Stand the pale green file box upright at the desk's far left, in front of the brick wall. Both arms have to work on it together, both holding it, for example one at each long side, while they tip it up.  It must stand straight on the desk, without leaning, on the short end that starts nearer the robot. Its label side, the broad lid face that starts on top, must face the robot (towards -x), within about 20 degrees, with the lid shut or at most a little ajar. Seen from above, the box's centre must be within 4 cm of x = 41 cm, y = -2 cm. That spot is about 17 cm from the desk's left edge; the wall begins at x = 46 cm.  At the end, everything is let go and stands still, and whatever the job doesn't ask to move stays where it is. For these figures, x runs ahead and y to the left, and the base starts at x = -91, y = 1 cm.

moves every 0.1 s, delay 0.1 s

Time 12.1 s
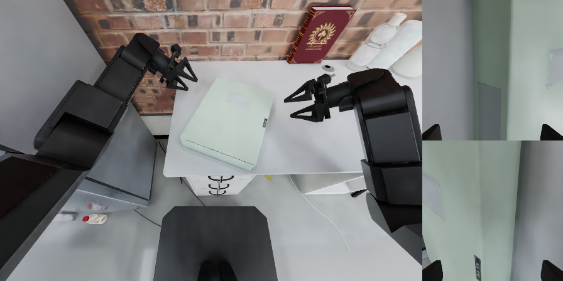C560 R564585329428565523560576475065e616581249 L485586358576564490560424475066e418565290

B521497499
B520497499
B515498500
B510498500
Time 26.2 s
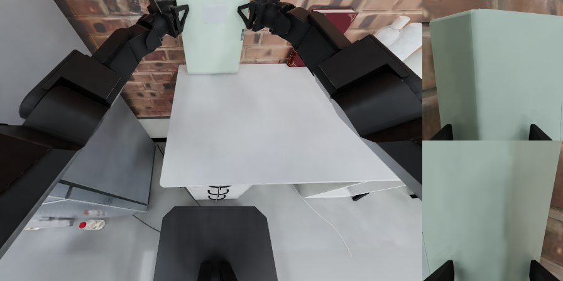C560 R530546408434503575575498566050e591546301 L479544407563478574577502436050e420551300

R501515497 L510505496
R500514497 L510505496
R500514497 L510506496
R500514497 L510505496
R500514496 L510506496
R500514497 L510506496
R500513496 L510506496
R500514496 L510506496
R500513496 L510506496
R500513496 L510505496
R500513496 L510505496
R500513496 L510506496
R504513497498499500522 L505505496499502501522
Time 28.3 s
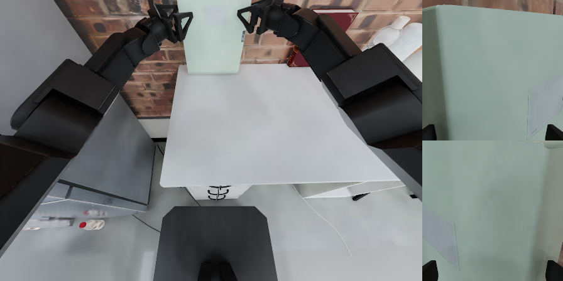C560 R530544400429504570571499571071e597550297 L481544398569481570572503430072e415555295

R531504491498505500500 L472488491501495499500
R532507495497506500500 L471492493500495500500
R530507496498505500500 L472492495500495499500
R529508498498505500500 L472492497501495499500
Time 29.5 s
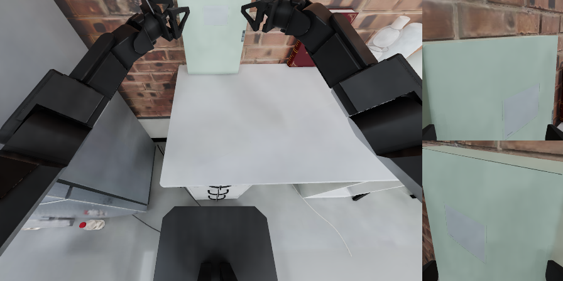C560 R531539391428503570570498572071e603553292 L479539390569479569571503430072e409558290

R530514507497506500500 L474499505500495500500
R522511505497504500500 L478498505500495500500
R511505503498503500500 L487500503
R505503502 L496502501
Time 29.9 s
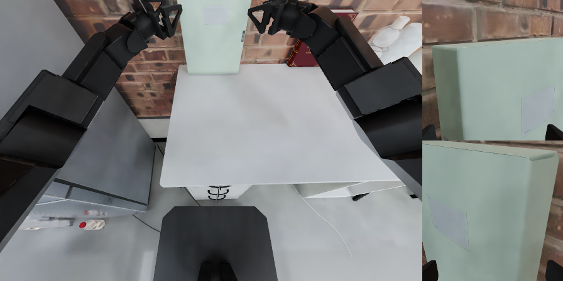C560 R537542392432505573573499568071e605554290 L473539391566479572574503433072e407558289

R503502501 L498502501
R502501500 L498500501
R503501501
hold
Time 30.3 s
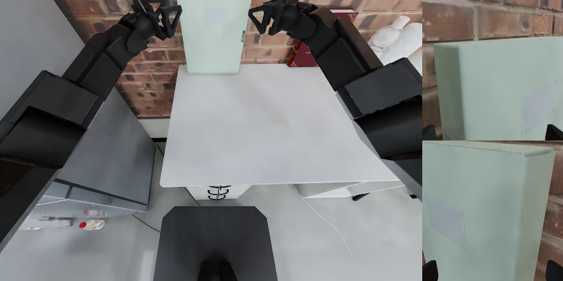C560 R537542393432505573573500568071e605554290 L473539391566479572574503433072e407558288

hold
hold
hold
hold
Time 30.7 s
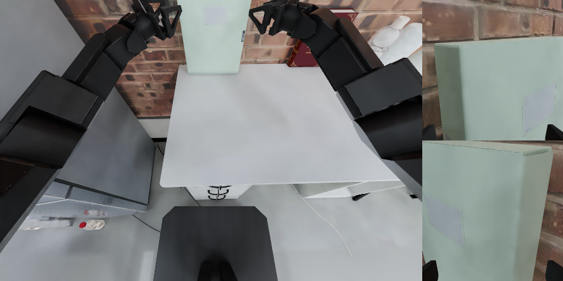C560 R538542393432505573573500568071e605554290 L473539391566479572574503433072e407558288

hold
hold
hold
hold
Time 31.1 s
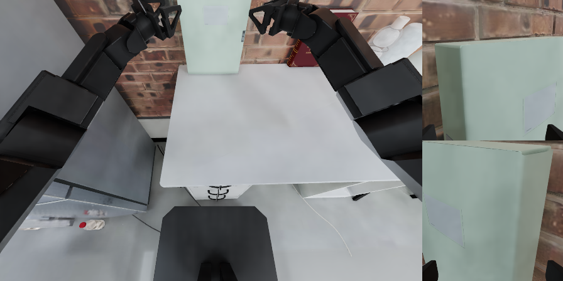C560 R538542393432505573573500568071e605554290 L473539391566479572574503433072e407558288

hold
hold
hold
hold
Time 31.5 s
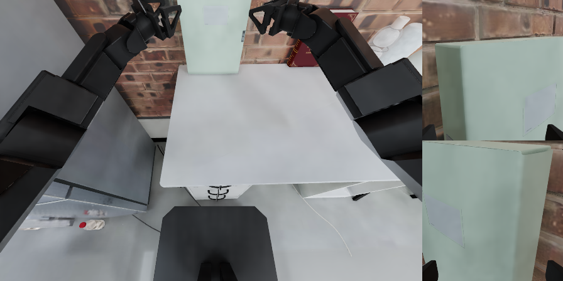C560 R538542393432505573573500568071e605554290 L473539391566479572574503433072e407558288

done
